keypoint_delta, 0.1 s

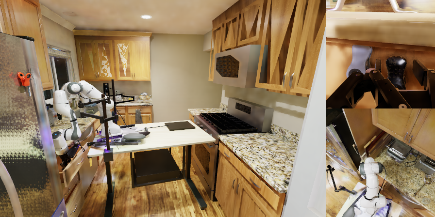R -823 792 1150, -3 96 27, 11 27 -96, 49. Camera 663, 0 24 97, 100 0 0

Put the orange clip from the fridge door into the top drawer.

R501483499499499505500501496
